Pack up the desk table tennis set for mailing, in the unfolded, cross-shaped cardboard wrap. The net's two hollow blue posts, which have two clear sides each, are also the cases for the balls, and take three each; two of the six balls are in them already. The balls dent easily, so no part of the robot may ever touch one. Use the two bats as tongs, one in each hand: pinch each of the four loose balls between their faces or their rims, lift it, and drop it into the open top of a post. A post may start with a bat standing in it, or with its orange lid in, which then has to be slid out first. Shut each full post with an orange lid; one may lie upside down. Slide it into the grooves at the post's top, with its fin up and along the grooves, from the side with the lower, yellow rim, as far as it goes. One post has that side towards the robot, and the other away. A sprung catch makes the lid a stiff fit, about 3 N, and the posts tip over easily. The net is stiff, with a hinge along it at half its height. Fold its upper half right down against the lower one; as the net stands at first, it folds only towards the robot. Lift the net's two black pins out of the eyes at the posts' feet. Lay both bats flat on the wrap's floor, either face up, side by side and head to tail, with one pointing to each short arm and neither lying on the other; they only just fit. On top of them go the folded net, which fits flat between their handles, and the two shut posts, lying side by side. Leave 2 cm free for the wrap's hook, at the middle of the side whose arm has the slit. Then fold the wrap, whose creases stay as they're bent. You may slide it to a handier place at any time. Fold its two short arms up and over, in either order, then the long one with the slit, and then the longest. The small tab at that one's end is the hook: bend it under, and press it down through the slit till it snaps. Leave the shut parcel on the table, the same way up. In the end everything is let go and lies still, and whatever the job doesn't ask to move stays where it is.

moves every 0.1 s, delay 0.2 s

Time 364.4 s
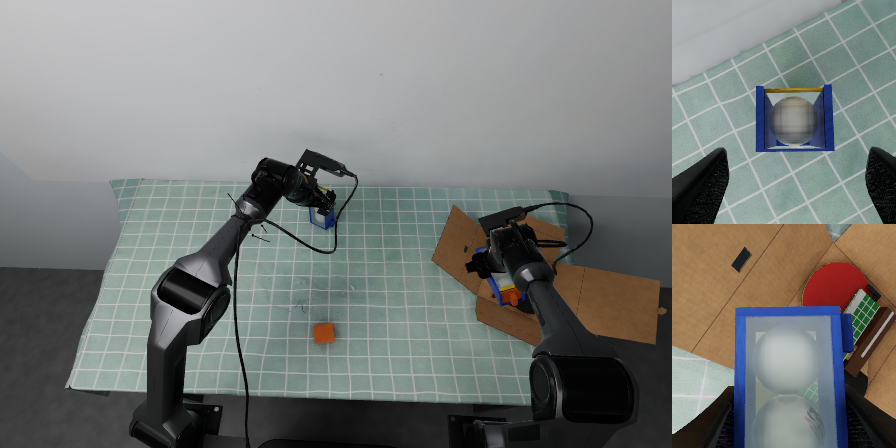C560 R593698335524595522595473516052 L490690376524587543588500452079

R523509523516520510490
R523508524516520510490
R523508523516520510490
R523508522516521510490
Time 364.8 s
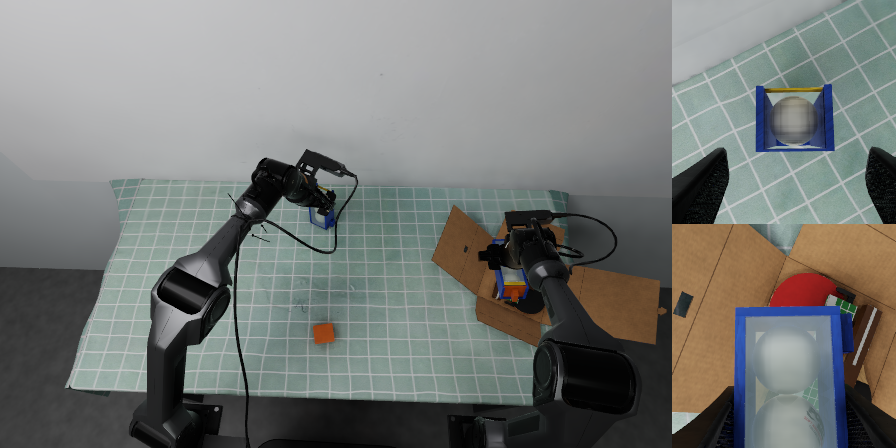C560 R601700340521593529598481491052 L490690376524587543588500452079

R523507521516520509490
R521507519515518508490
R517506516513514507490
R511508513510509505490
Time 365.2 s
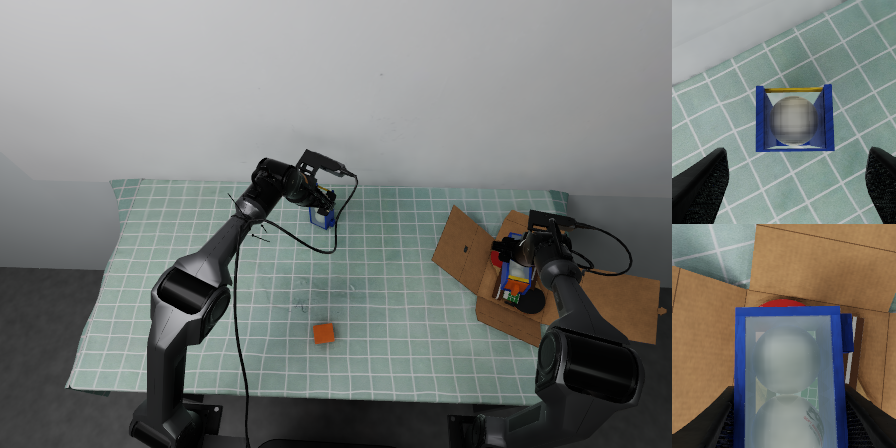C560 R609703344521591537594491467052 L490690376524587543588500452079

R505510511507506503490
R502511509505503502490
R501511509505503502490
R501510508505502501490
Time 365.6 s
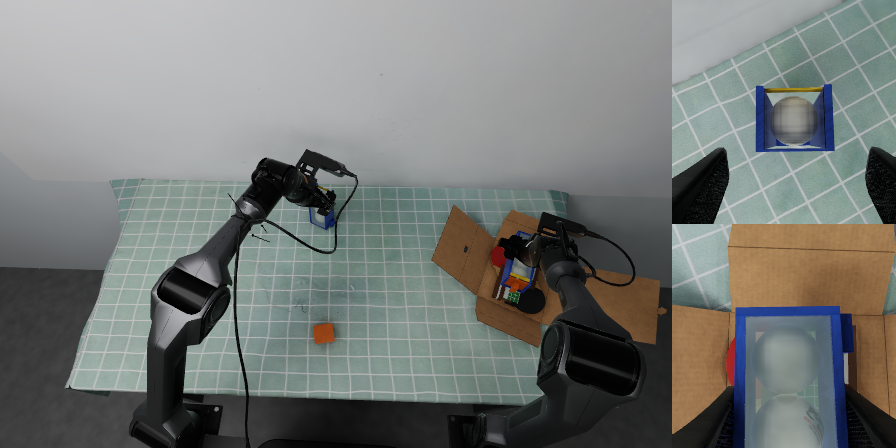C560 R613705346521589541590498457052 L490690376524587543588500452079

R502509508505502501490
R502509508505502501490
R502506508504501500490
R501503508504501500490
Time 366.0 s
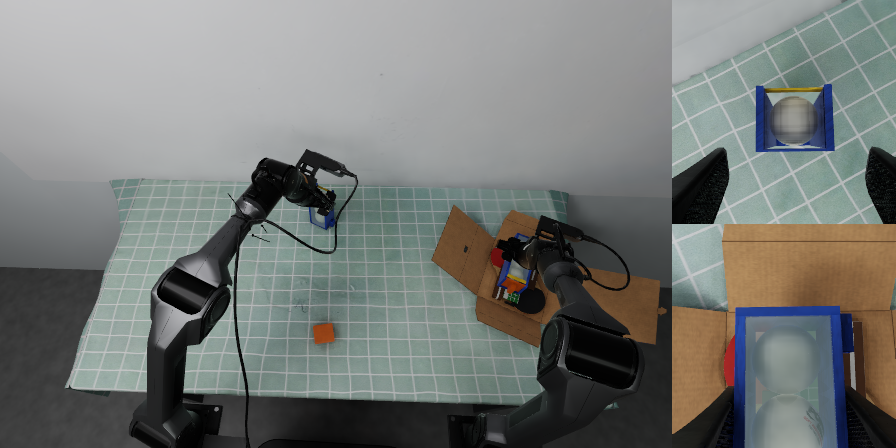C560 R613709346521589541590499456052 L490690376524587543588500452079

R501501507504500500490
R500500507504500500490
R500501507504500500490
R500500507504500500490
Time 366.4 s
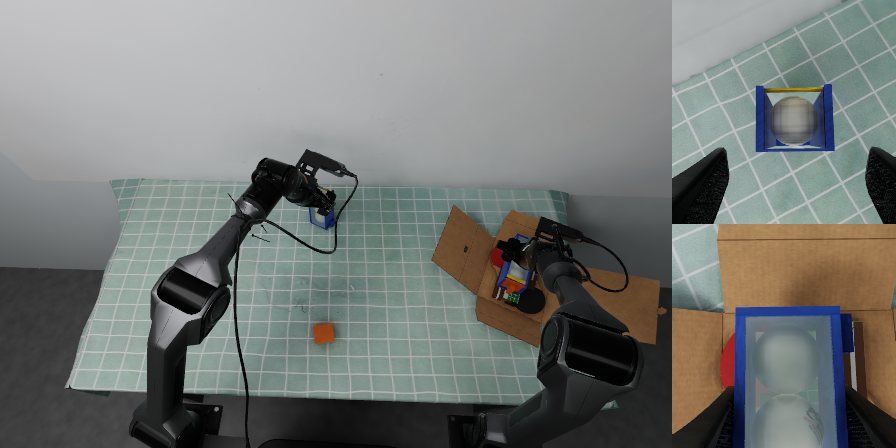C560 R614710346521588541589500455052 L490690376524587543588500452079

R500500506
R500500504
hold
hold
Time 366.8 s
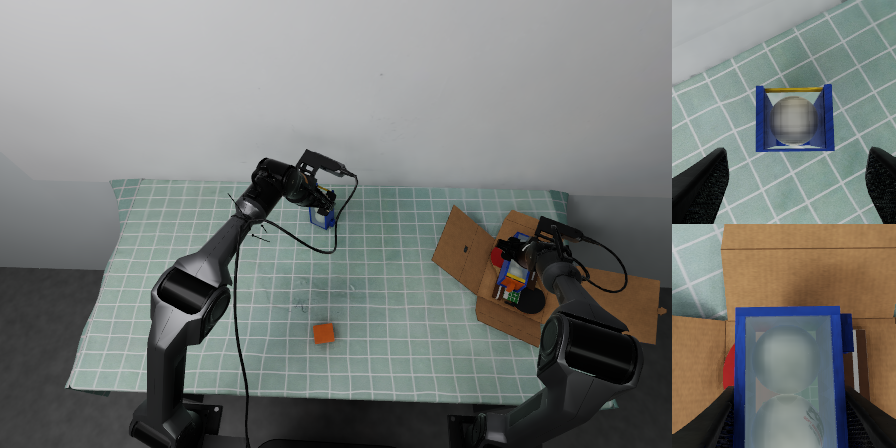C560 R614710348522587544590500455052 L490690376524587543588500452079

hold
hold
R499511500498500502490 L502509506
R499520500497499503490 L504516510
R500519500497499502490 L504515510
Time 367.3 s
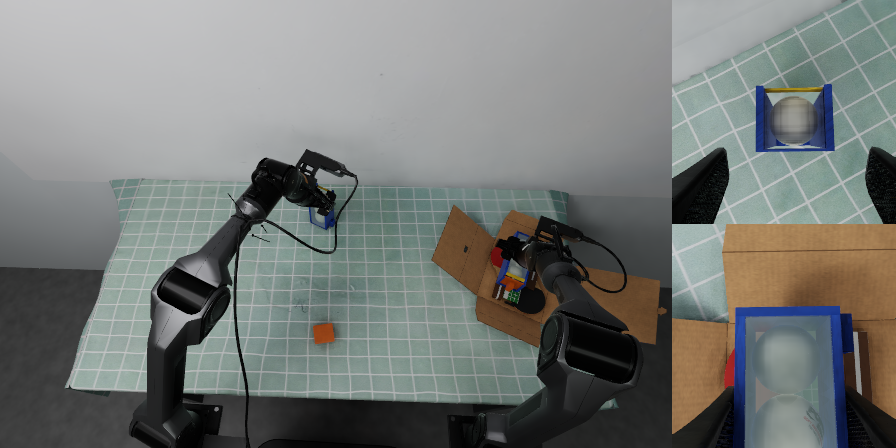C560 R614710348521587544589501455052 L490690376524587543588500452079

R500514500 L504512511
R501509500 L505507511
R501508500 L505504511502499498500
R501506500 L504502509
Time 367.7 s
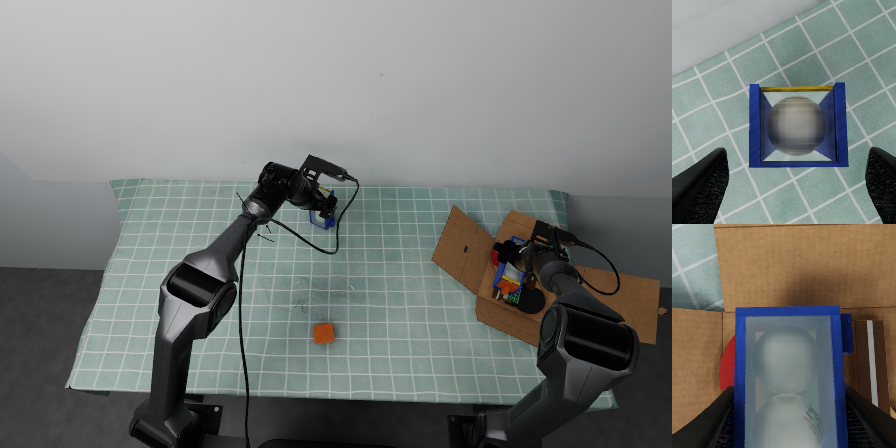C560 R614716348519589542589503455052 L491697378523588542588500452079

R501503500 L504501508
L504500507
L504501507
L504501507
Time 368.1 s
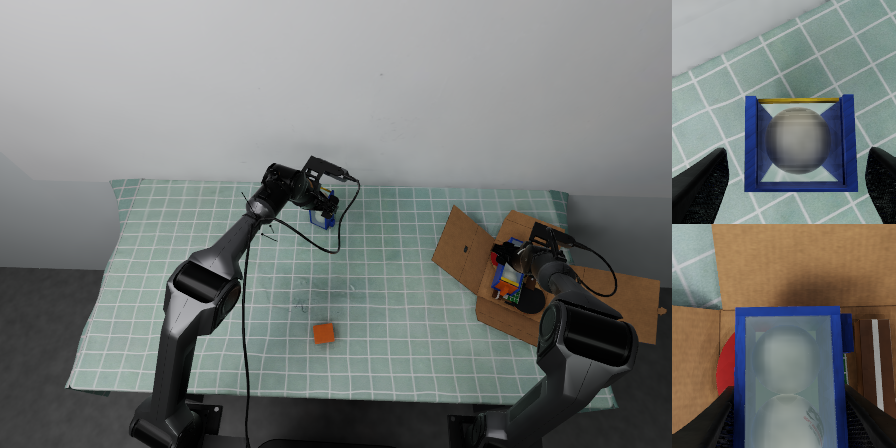C560 R614718348519589542589503455052 L492701380523588542588500452079

L504502508
L504499506
L503496505
L503494503
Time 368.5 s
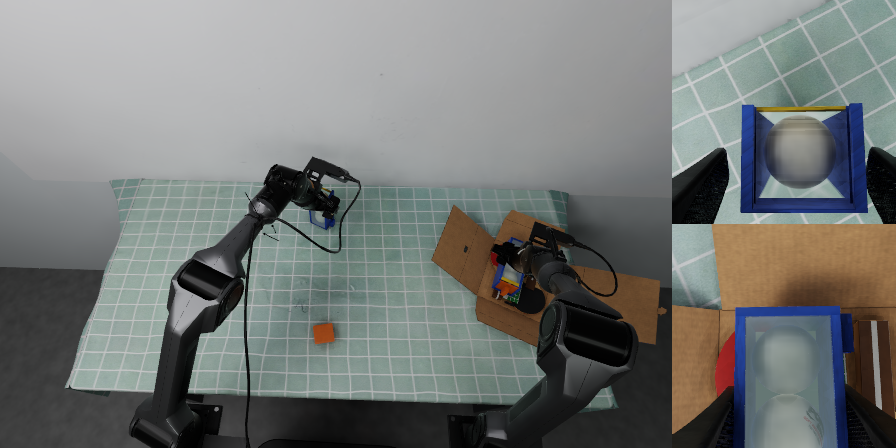C560 R614718348519589542590502456052 L492703381523588542588500453079

L502493503
L502493503
L502494503502500499460
L502494502502500499460
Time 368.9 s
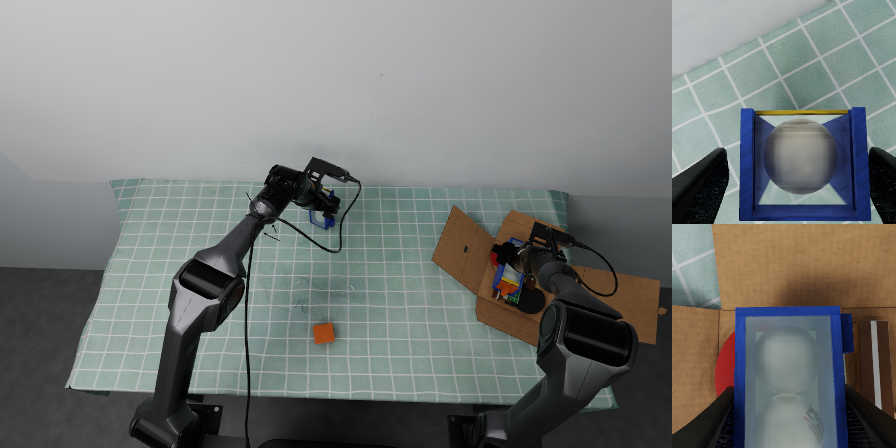C560 R614718348519589542590502456052 L492703381523588542588500453079

L502496501501500500460
L501497501501500500460
L501497500501500500460
L501497500501500500460
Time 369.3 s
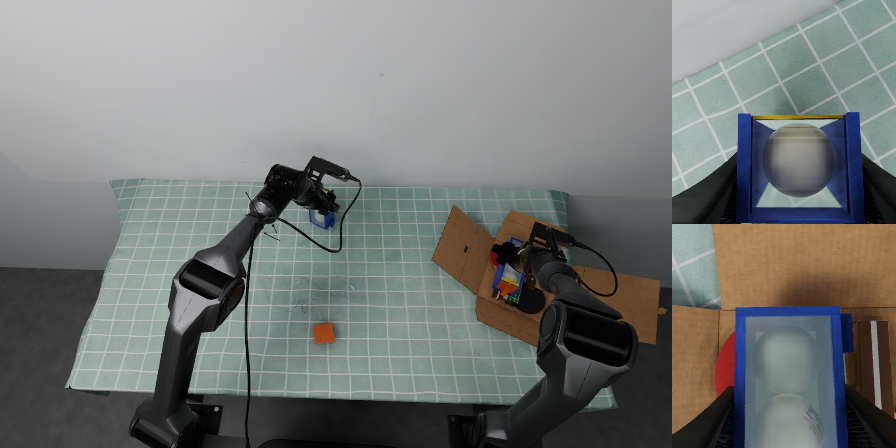C560 R614718348519589542590502456052 L493703382523587543588500453052

L501498500
L500498500
L500498501
L499498500
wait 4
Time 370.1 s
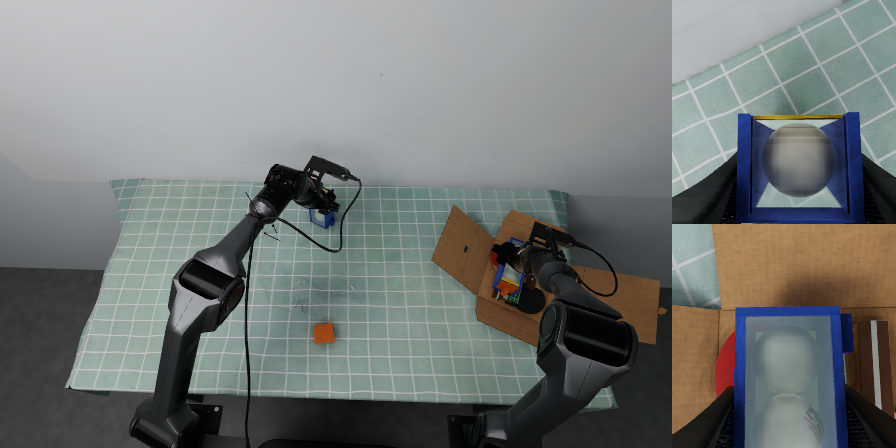C560 R614718348519589542590502456052 L493702382524587543588500453052

hold
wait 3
R500500500500500501514
R500500500500500501513
R500500500500500501512
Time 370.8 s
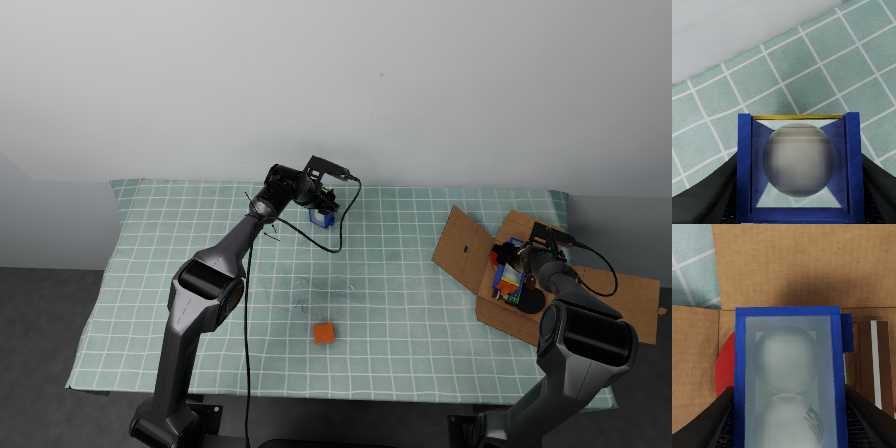C560 R614718348519589542590502456052 L492702382523587543588500453052

hold
hold
hold
R498487497 L499491498500501500490
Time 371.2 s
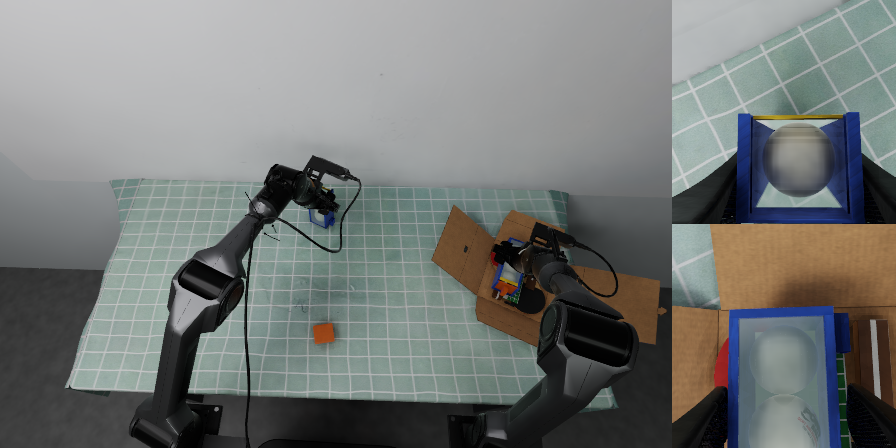C560 R614718348518589542590503455064 L492702382523587543588500453052

R497474494 L498482496500502500490
R494462492 L490484485500509500490
R490456494501499499500 L483489474499515501490
R478466501503497500500 L479497470499518501490
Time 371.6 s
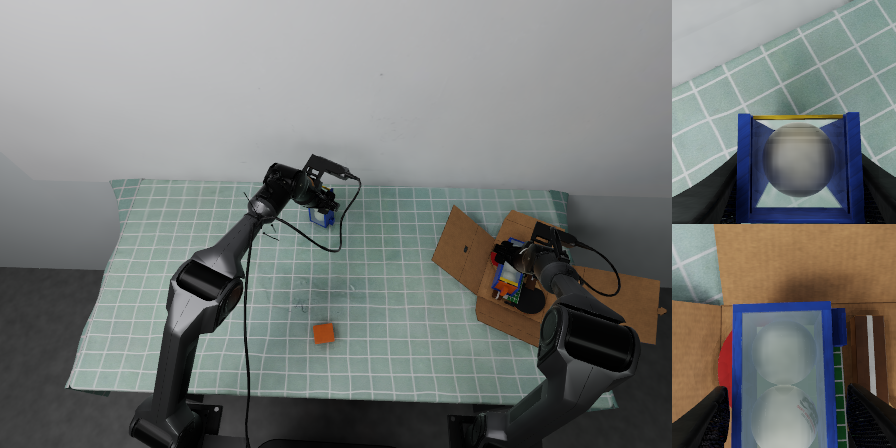C560 R613714347518589542590503456064 L492700381524587543588500452052

R465478507503496501500 L479502472499517500490
R457487511504495501500 L481503474500516499490
R469492508503497500500 L488501484500510499490
R470492506503497500500 L489500485501510499490
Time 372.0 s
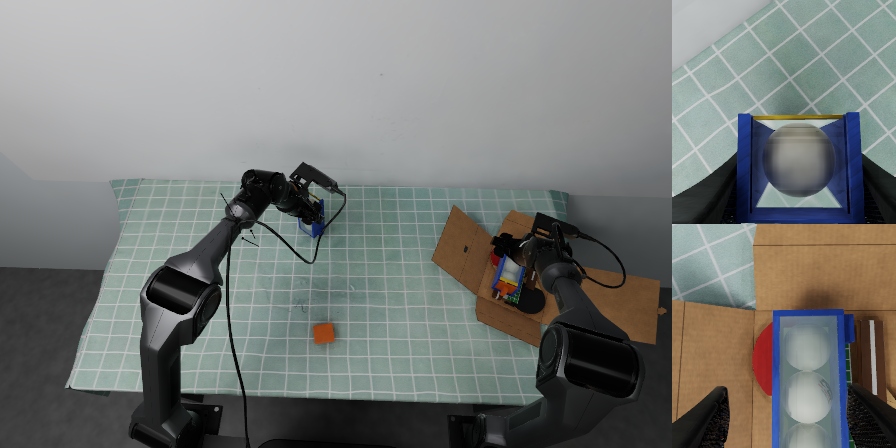C560 R607705348517588544591504458064 L485698372531588537577500436052

R466492506503497501500 L488501482500511499490
R459491507504496501500 L485502477500514499490
R466492505503496501500 L488502483500510499490
R466492503503496501500 L488502482499510499490
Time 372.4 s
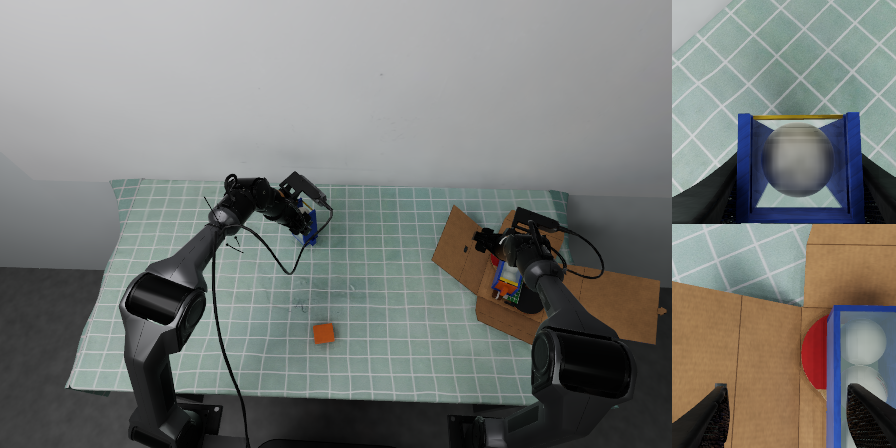C560 R596703351514587547592506462064 L481698366536587533568500427052

R463492502502496501500 L487502480499511499490
R457492502502496502500 L484503476499514499490
R467493501501497502500 L488503480498511499490
R467492498501497501500 L489503478498511499490
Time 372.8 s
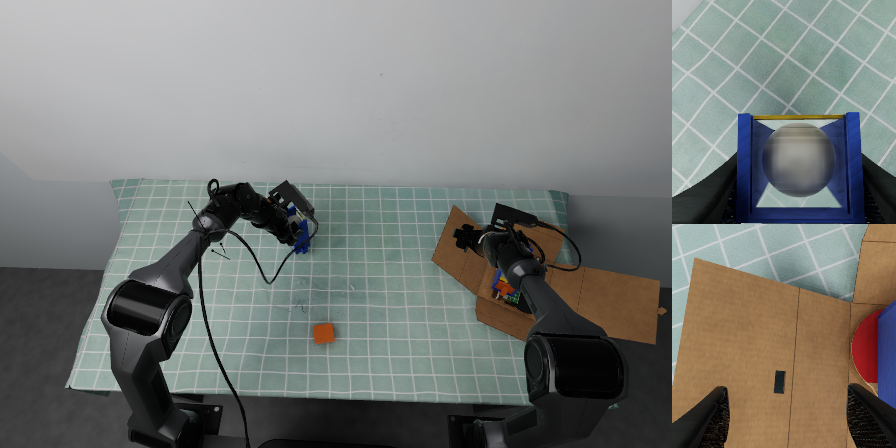C560 R584702353510586550594508466064 L476697360540587530559501419052

R464491497501496501500 L488503476497512499490
R457490496500496502500 L485503472497514499490
R467491497501497501500 L489503478497511499490
R468492494500497500500 L489503476497512499490
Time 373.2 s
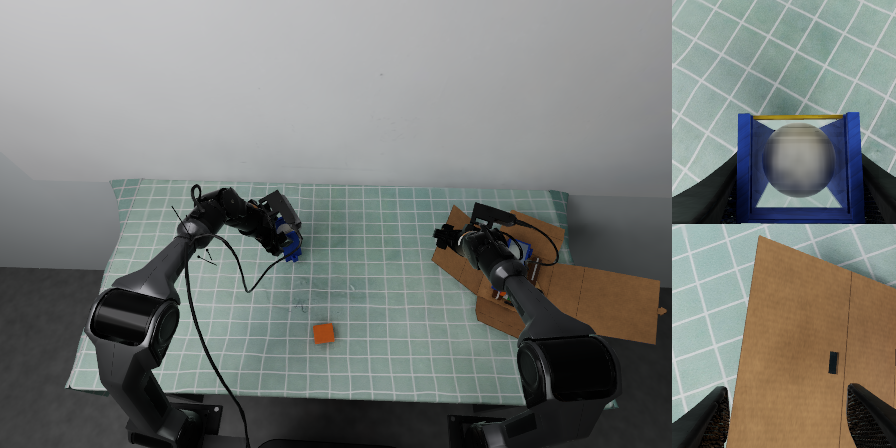C560 R572701352507587550595510470064 L471698354543587526548502413052

R465493490500496500500 L488503475497513499490
R460493488499496500500 L486503471497514499490
R469493491500496500500 L490503476497511499490
R470494488500496499508 L490503476497511498490
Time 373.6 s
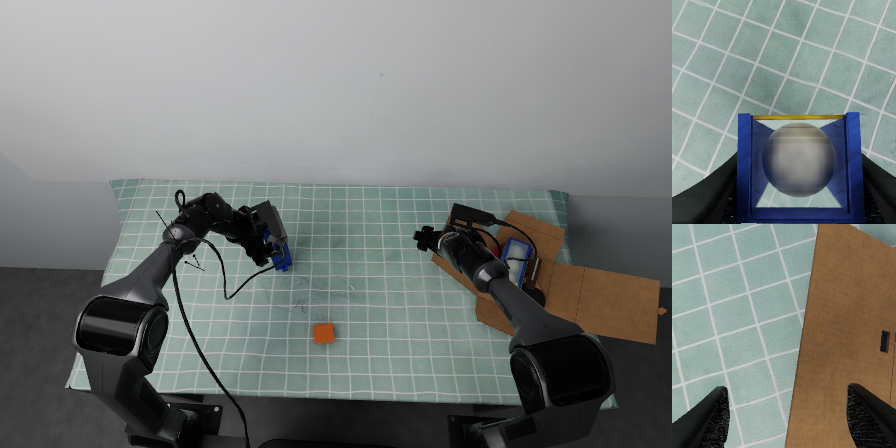C560 R561701351504587549596511474064 L466698348545587520537503407052

R468496485500496499508 L489503475497512498490
R463497481499495499505 L487503472497514498490
R472497485500496499500 L491503477497512498490
R473499482500496498500 L495506482496509498490
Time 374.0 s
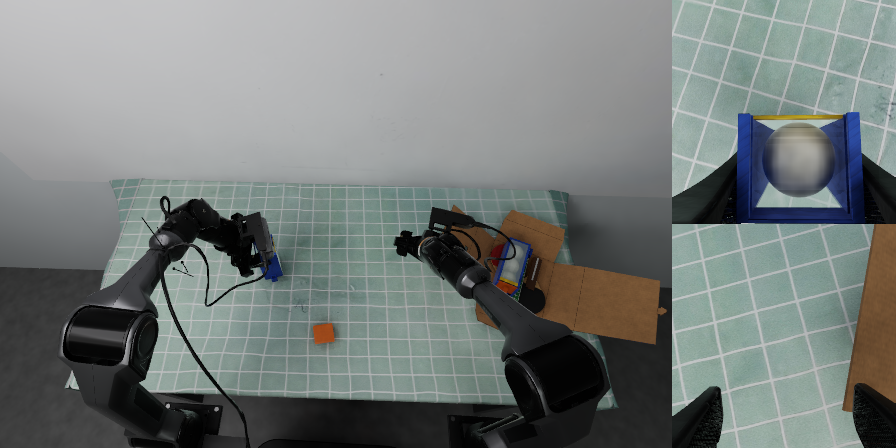C560 R549700347501588548597510479072 L461698342546587515525503403052

R471501479500495498500 L497509485496506498490
R467503475500494498500 L497512485496505498490
R475502480500496498500 L498510487496504497490
R476503479501495498500 L500508492497503497490
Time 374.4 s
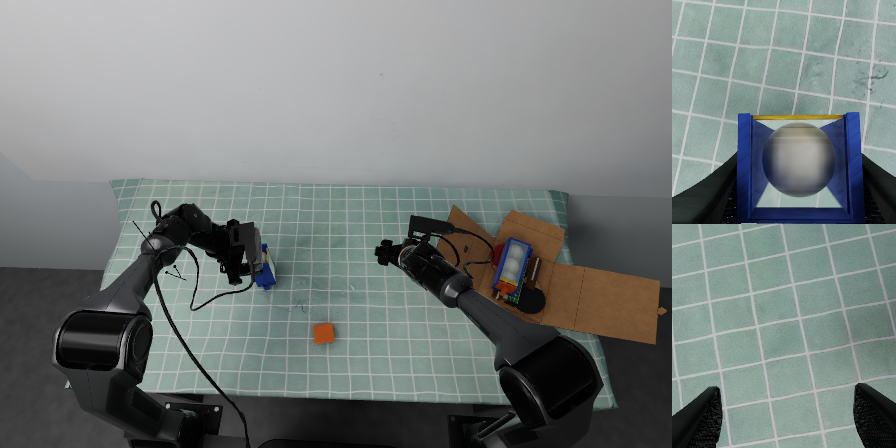C560 R539701342499588548598510484072 L458700337547588510516503401052

R475505476501494497500 L502508495497501497490
R471508472501493497500 L503509496497501497490
R478505479501495498500 L503509496497500498490
R478507479500495498500 L503508496497500498490
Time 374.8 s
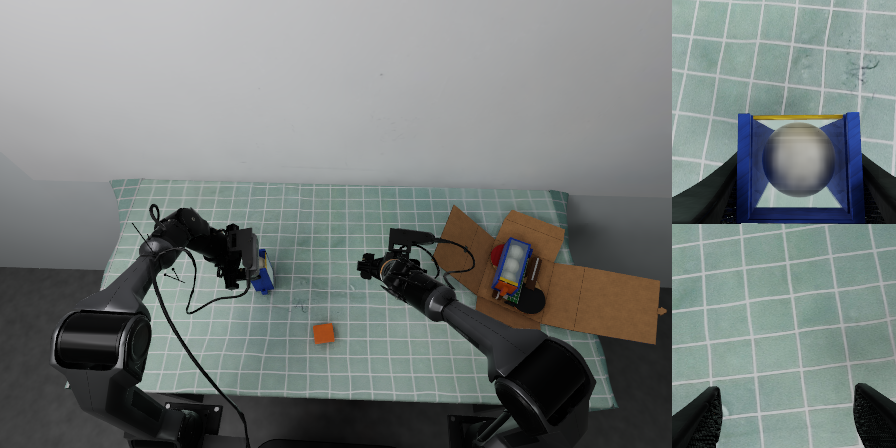C560 R529703335497588548599508491072 L457701336548588509512503401052

R476509476500494497500 L502507496496500498490
R472512471500493496500 L503506496496500497490
R479511477500495497500 L503505496496500497490
R480512477500496497500 L503505496496500497490
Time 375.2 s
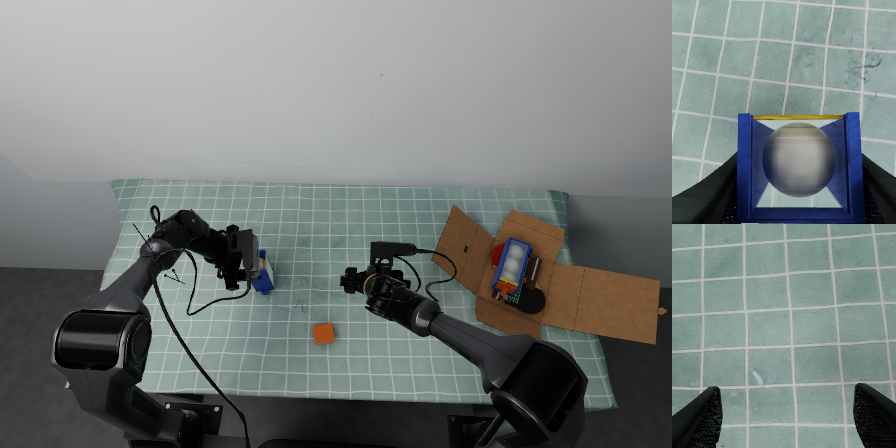C560 R519704329493587549600508499072 L456702336547588509512504401052

R478512476500495496500 L502504496497500498490
R474514471500494496500 L502503496497501499490
R480511478501496496500 L502503496
R480509478501496497500 L501503496
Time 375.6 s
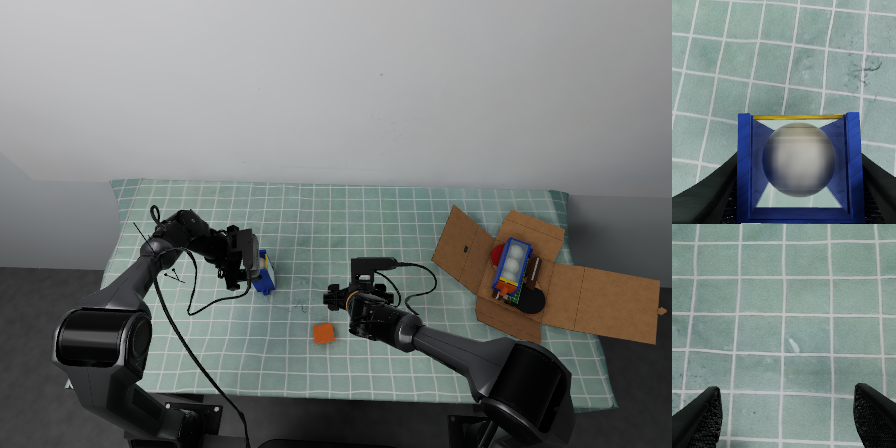C560 R510707321491587548600507505072 L457703336549587509513502401052

R479508478502497497500 L501502497
R479508478502497497500 L501502497
R481507480502497497500 L500502498
R487504487502498498500 L500502499
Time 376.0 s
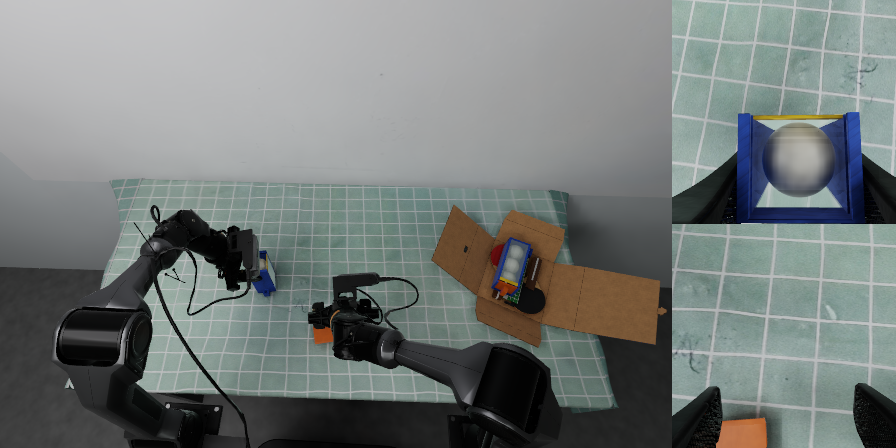C560 R502711313491587548599505510072 L457703335549587507513501401052

R491503489502498498500
R493503491
R493503491
R494502492501499498500
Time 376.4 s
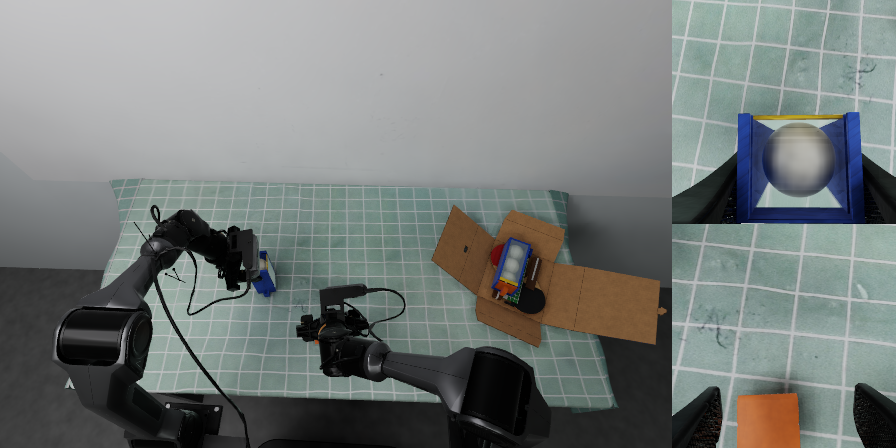C560 R497712309490587548599504513072 L457703335550587507512501401052

R495502493
R496502494502499498500
R496502494
R496502494
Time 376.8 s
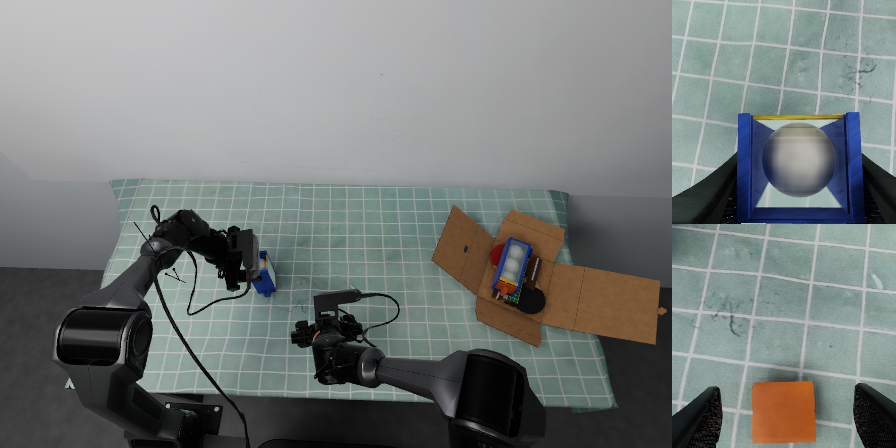C560 R495713306490587548599504515072 L457703335550587507513501401052

R498501496
hold
hold
hold
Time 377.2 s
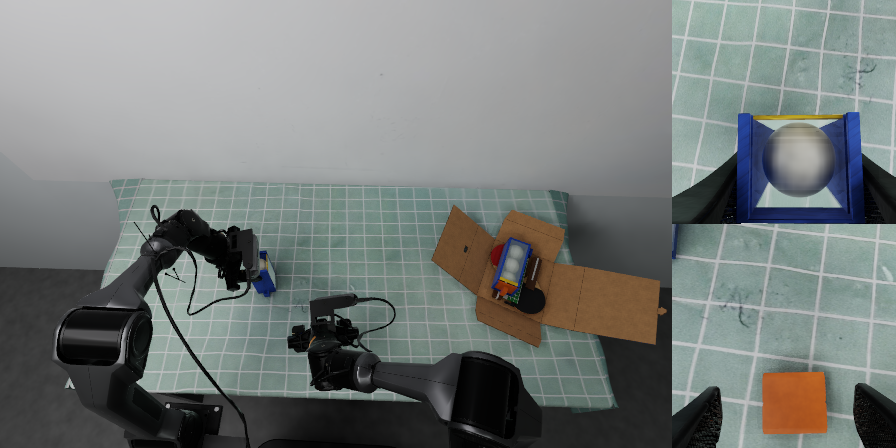C560 R493714304489587548599504515072 L457703335550587507513501401052

hold
hold
hold
hold
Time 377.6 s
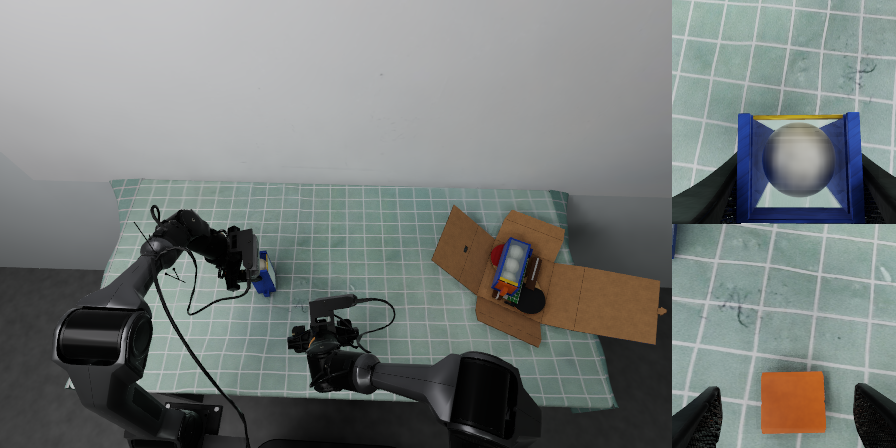C560 R493714304490587549599502515072 L457703335550587507513501401052

hold
hold
L499501500500500500528
L499501500500500500528
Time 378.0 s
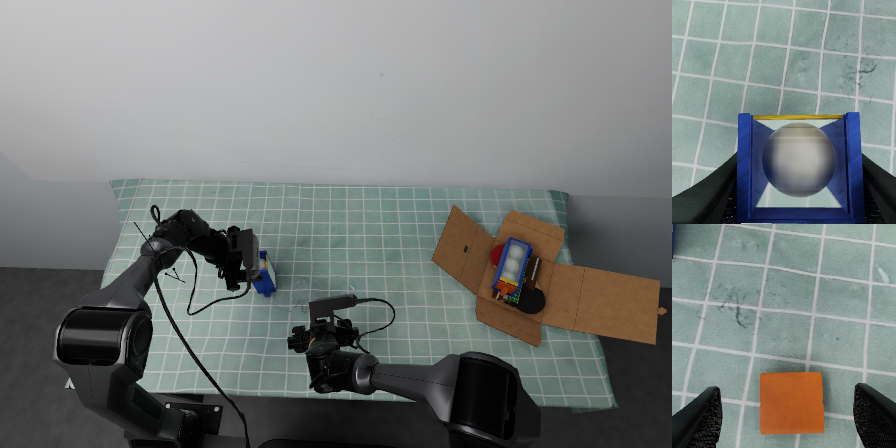C560 R494714304491586550599502515072 L457703335550587507513501401052

L499501499500500500524
L500497501502500500505
L500495503
L500495503
